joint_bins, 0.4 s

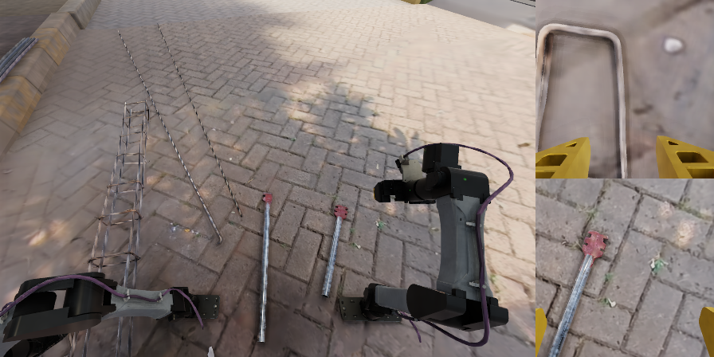R joints -13 76 98 -83 -5 -11, 274 -358 304, 50 -2 -86, -1 -100 2, 93. L joints 112 110 79 -53 22 70, -82 681 60, 31 22 -93, 65 -76 4, 37. Camera -114 43 853, 63 0 -78, 1 -100 0

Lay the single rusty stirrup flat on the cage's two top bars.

128 128 128 128 128 128 255 124 134 118 145 128 125 102
